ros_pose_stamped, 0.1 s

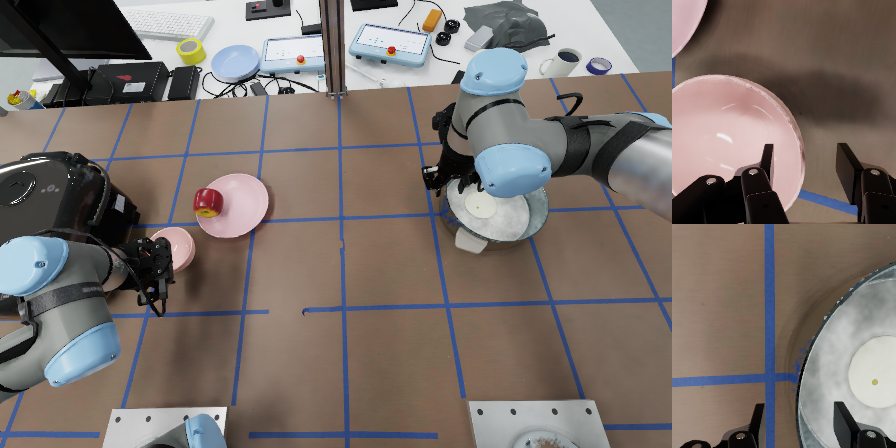R 561 -262 114, 0 -13 -99, 1 -99 13, 49. L 401 406 65, 21 4 -98, -96 -17 -21, 46. Camera 224 -14 694, 41 3 -91, -3 -100 -5
right_pose: {position: {x: 0.5605, y: -0.2625, z: 0.1137}, orientation: {x: 0.998, y: 0.003, z: -0.002, w: 0.067}}
right_gripper: {position: 0.0487}
left_pose: {position: {x: 0.4008, y: 0.4062, z: 0.0645}, orientation: {x: -0.763, y: 0.637, z: -0.068, w: 0.083}}
left_gripper: {position: 0.0456}

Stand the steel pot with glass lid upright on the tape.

right_pose: {position: {x: 0.5592, y: -0.2666, z: 0.0917}, orientation: {x: 0.998, y: 0.001, z: -0.002, w: 0.067}}
right_gripper: {position: 0.0484}
left_pose: {position: {x: 0.4180, y: 0.4000, z: 0.1165}, orientation: {x: -0.762, y: 0.641, z: -0.060, w: 0.073}}
left_gripper: {position: 0.0850}
